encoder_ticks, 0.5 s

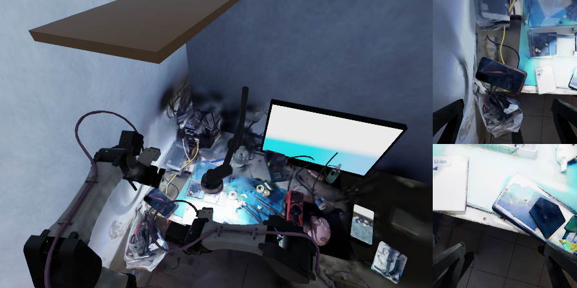R joints 72 124 91 -53 31 73, 211 67 70, 51 -10 -85, -5 -100 8, 81. L joints -4 86 83 -63 5 11, 343 275 240, 39 -11 -91, -26 -96 0, 90. Camera -95 20 879, 69 2 -72, 2 -100 -1
2871,3459,3088,1443,2401,2876,81,2006,3023,2987,1328,2100,2171,90

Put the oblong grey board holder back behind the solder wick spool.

2837,3108,2639,1532,2455,2993,81,2006,3023,2987,1328,2100,2171,90
